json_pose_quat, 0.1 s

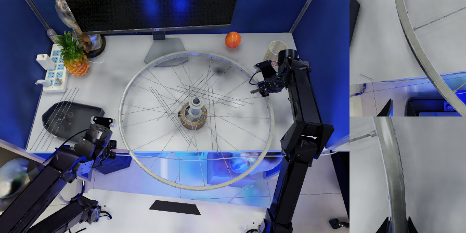R 530 -303 53, 25 13 -96, 45 -89 -1, 13. L 220 251 133, 48 2 -88, -1 -100 -3, 11. Camera 12 -14 886, 40 7 -91, 11 -99 -2
{"right": {"position": [0.530, -0.303, 0.053], "rotation": [0.036, -0.963, -0.226, -0.138], "gripper": 0.013}, "left": {"position": [0.220, 0.251, 0.133], "rotation": [0.013, -0.969, 0.011, -0.247], "gripper": 0.011}}

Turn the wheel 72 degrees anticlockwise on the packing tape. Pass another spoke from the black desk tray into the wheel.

{"right": {"rotation": [0.036, -0.963, -0.227, -0.138], "gripper": 0.000}, "left": {"position": [0.216, 0.271, 0.130], "rotation": [0.007, -0.969, 0.034, -0.244]}}
